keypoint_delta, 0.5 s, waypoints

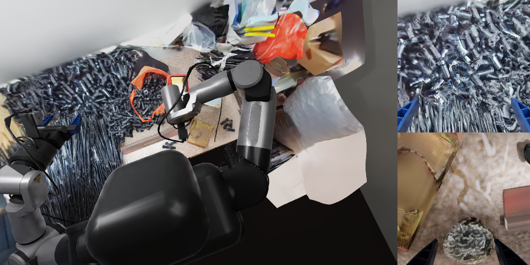R -90 855 193, 0 100 -1, -98 0 -20, 61. L -520 643 161, -5 59 81, 100 0 6, 102. Camera 875, -1 99 16, 100 1 0

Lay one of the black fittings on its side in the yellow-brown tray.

R490455478496500500504500505
